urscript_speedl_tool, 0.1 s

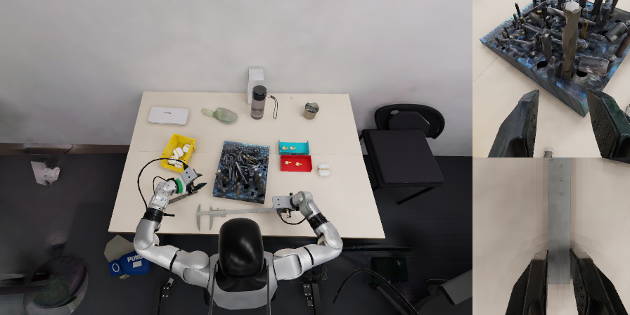R 189 1063 280, -41 91 -1, -5 -1 100, 17. L -147 927 369, 73 51 44, 50 4 -87, 37. Camera 1076, -1 89 45, 100 1 0

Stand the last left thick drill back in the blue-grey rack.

speedl(in_tool([0.000, 0.000, 0.000, 0.00, 0.00, 0.00]), a=5) # right
rq_move(255) # right
speedl(in_tool([-0.106, -0.040, -0.075, -0.04, -1.01, 0.09]), a=5) # left
rq_move(136) # left
